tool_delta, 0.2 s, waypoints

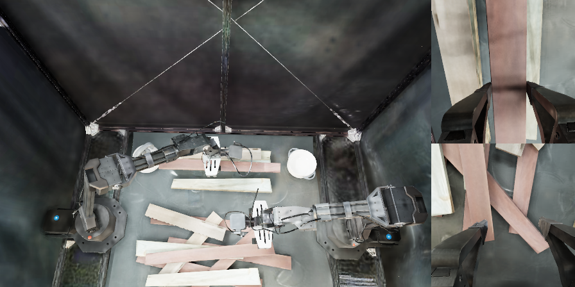R 127 1098 166, -25 97 -2, -5 1 100, 62. L 1 1132 414, 22 98 -1, -4 0 -100, 41. Camera 1251, 0 91 41, 100 0 0

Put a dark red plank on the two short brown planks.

R526487516500500498501 L506478496501502498487
